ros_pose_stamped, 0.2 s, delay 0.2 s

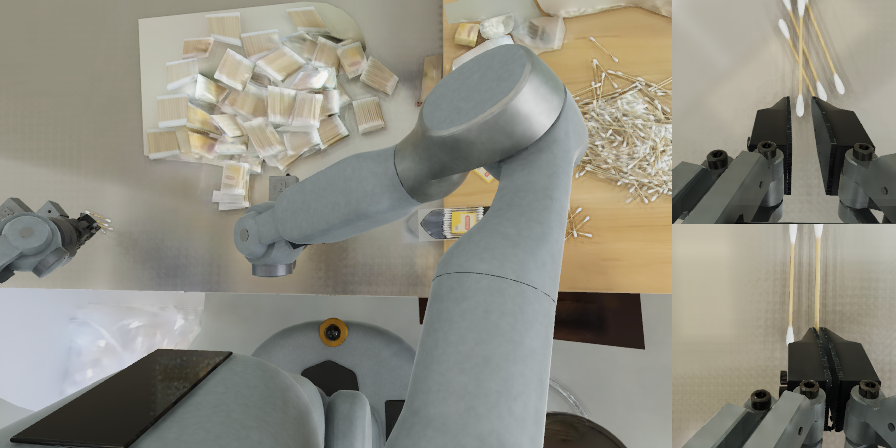R 341 2 -19, 22 0 -98, 0 -100 0, 4. L 343 514 -16, 28 32 -91, 75 -66 0, 14. Camera 156 -196 850, 22 17 -96, 4 -99 -17
right_pose: {position: {x: 0.3407, y: 0.0017, z: -0.0186}, orientation: {x: -0.994, y: -0.002, z: -0.109, w: 0.001}}
right_gripper: {position: 0.0038}
left_pose: {position: {x: 0.3425, y: 0.5141, z: -0.0159}, orientation: {x: -0.890, y: -0.402, z: -0.197, w: 0.090}}
left_gripper: {position: 0.0144}

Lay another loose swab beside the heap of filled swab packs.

right_pose: {position: {x: 0.3421, y: 0.0050, z: -0.0302}, orientation: {x: -0.994, y: -0.001, z: -0.109, w: 0.001}}
right_gripper: {position: 0.0008}
left_pose: {position: {x: 0.3417, y: 0.5145, z: -0.0265}, orientation: {x: -0.890, y: -0.403, z: -0.194, w: 0.088}}
left_gripper: {position: 0.0118}
